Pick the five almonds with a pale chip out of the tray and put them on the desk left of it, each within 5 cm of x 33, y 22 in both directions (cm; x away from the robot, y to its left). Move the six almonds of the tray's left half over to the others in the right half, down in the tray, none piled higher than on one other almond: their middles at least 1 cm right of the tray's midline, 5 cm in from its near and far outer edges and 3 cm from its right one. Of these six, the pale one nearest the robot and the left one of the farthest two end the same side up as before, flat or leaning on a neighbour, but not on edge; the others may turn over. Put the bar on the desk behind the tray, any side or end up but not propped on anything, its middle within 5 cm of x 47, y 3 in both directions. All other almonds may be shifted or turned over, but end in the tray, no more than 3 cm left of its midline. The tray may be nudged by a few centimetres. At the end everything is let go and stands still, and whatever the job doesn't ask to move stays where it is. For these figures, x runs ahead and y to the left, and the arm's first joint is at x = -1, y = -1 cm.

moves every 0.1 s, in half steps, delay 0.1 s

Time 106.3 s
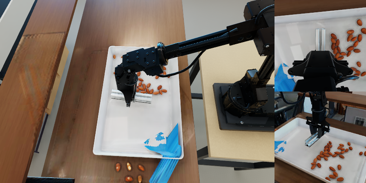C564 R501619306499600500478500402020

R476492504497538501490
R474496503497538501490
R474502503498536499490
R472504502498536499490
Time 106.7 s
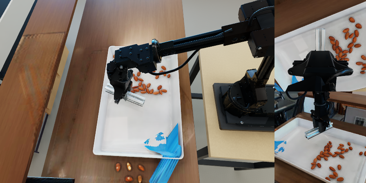C564 R496616305498600499452498412020

R471508504498538499490
R471510504496538500490
R471510504496538500490
R473510505496538498490
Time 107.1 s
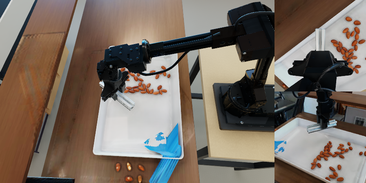C564 R490615305496600499430497428020

R473508505498538499490
R472510506497538501490
R470510501497536501490
R472510497498536499490
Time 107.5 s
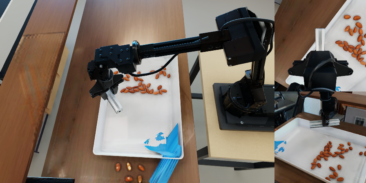C564 R483615305494600499413494451020

R471512499498536499490
R473512500498536499490
R472510502497536501490
R471510504497536501490
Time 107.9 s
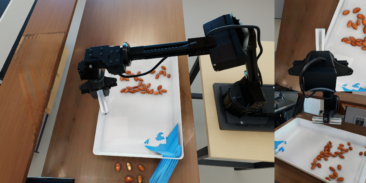C564 R477615304493600498403493478020

R470510505498536499490
R471512504498536499490
R467520504500528500490
R461524503500518500490
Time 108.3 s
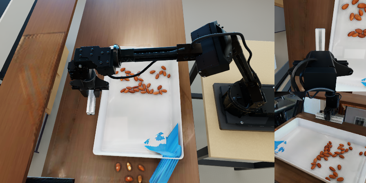C564 R470615304491600499400491504020

R474540503501508498490
R490554502
R497548501
R499532502
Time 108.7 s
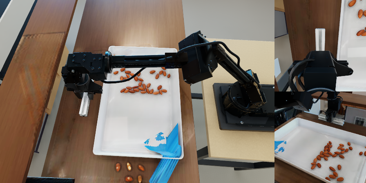C564 R465620305491600500401491510020

R502528501
R501528503
R501528503
R501526503
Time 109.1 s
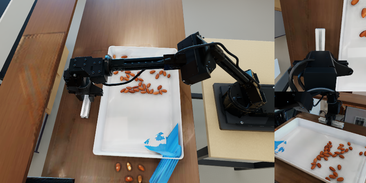C564 R465624305491600500401491510020

R502528501
R502528501
R504524502
R503522504
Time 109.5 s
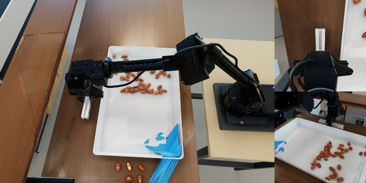C564 R465627305491600500401491510020

R501514503
R502512501
R501510503
R501510503
R502508501
R502508501
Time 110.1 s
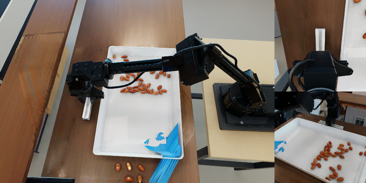C564 R465628305492600500401492510020

R502506501
R500504500
R501504503
hold
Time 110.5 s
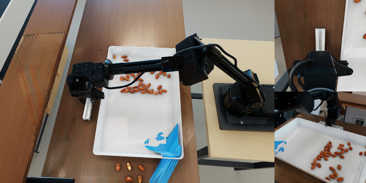C564 R465629305492600500401492510020

hold
R499498502500500500514
R500500500500500500508
hold
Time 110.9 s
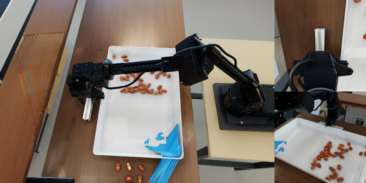C564 R465629305492600500401492510026

hold
hold
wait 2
R498464499499500502500
R496430500500500504500
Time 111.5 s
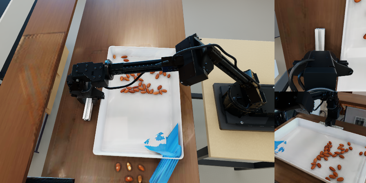C564 R465629305493600500401493510027

R500422500
R505424498
R523442498
R538458496
